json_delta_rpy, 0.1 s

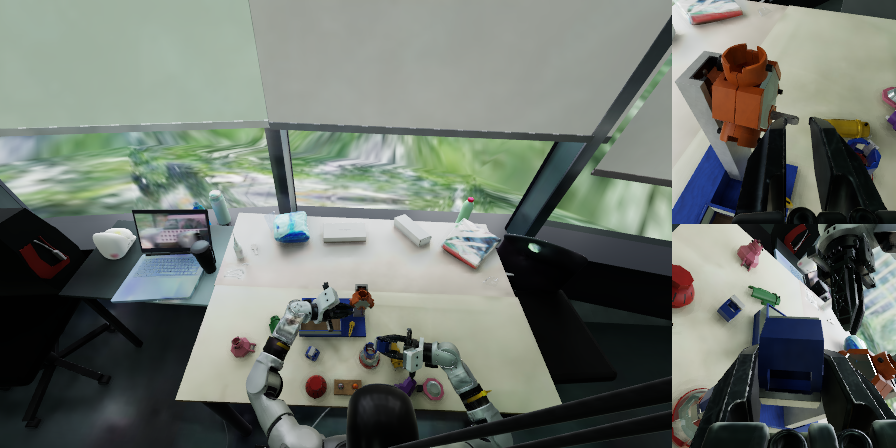R 280 -49 185, 23 94 -24, 72 0 70, 28. L 374 46 193, 29 -89 -34, -95 -30 0, 11. Camera -73 66 1016, 70 4 -71, 6 -100 0

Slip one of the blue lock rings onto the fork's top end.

{"right": {"position": {"x": -4.0, "y": 1.2, "z": 2.0}, "rotation": {"roll": -0.6, "pitch": -2.2, "yaw": 3.3}, "grip": 0.00}, "left": {"position": {"x": -14.0, "y": -5.5, "z": 1.3}, "rotation": {"roll": -1.7, "pitch": 3.1, "yaw": -1.6}, "grip": 0.63}}
